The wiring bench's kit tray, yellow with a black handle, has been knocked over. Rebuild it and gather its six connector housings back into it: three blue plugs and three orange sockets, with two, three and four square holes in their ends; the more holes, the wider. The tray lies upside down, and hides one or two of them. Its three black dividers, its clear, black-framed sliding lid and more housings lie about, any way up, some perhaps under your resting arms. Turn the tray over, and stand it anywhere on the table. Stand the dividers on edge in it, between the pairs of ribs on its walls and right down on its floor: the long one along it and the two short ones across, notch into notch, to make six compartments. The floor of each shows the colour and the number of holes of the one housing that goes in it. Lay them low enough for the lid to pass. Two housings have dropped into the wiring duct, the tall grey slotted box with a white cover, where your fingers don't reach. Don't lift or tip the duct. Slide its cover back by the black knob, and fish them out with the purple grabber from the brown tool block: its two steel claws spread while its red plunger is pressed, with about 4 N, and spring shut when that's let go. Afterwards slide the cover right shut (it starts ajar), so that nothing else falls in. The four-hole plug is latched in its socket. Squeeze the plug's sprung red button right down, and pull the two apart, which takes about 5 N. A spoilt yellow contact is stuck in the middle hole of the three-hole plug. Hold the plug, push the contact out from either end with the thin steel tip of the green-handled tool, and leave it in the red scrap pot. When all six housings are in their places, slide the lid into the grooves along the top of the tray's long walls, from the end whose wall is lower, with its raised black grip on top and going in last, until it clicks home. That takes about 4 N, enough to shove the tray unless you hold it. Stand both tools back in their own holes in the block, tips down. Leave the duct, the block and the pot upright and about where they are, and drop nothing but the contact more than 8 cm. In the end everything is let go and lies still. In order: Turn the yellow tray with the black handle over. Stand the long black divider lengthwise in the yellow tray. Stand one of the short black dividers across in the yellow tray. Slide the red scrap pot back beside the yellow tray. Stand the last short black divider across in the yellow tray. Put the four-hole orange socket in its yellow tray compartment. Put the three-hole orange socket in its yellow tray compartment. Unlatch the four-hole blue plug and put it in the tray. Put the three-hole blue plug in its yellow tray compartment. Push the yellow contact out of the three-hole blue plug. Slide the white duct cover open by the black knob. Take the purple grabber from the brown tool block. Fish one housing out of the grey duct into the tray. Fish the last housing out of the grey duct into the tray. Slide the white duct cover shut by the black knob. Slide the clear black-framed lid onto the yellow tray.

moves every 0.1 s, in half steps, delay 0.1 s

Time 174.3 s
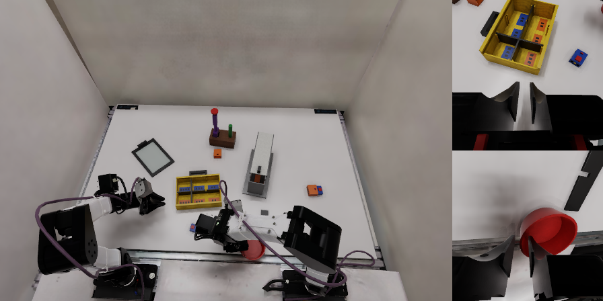C556 R510734309521594527597477504012 L441724351588534534537500407018

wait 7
R494484506
R489468514499498497496
R470466542
R448468567
R442478582
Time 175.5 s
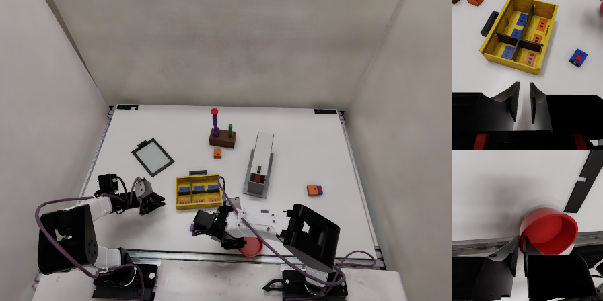C556 R507732313520594527597478504005 L441724351588534534537500407018

R446486582499498497496
R449488577501496498496
R447486576502498501496
R463494554
R476504532
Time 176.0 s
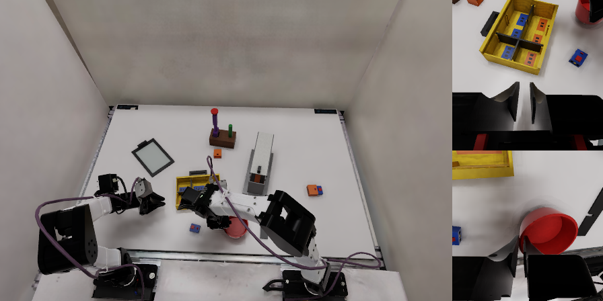C556 R495732329519594527598479503005 L441724351588534534537500407018

R493504512
R492498505
R491492504
R490488505
R490488505
